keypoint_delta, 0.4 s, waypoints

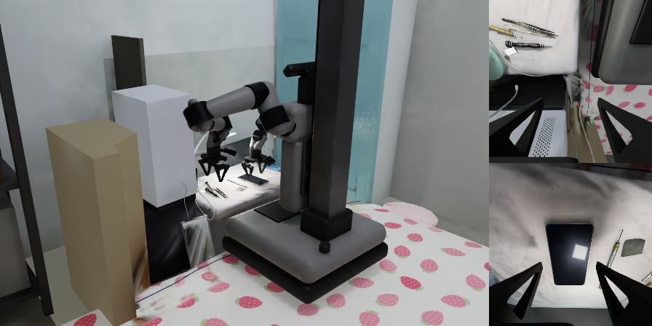R 53 782 1984, -1 100 1, -67 0 -74, 89. L -128 673 1680, -1 100 -1, 66 0 -75, 89. Camera 894, 0 34 94, 100 0 0

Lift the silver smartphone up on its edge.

R500520498501500500501500500
